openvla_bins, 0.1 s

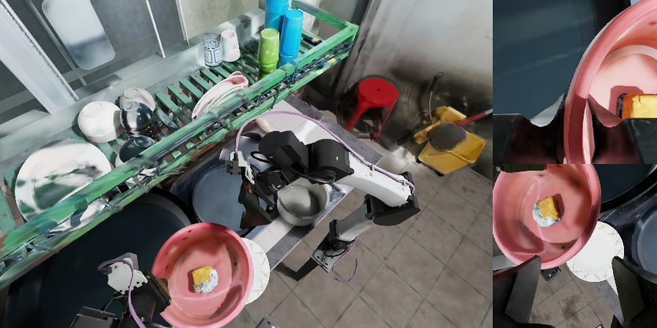R -10 118 622, -80 52 31, -8 -60 80, 80. L -221 304 632, -13 -27 95, 90 -44 -1, 20. Camera 966, 0 -54 -84

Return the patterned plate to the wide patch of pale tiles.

132 128 139 120 133 123 235 128 128 128 128 128 128 0
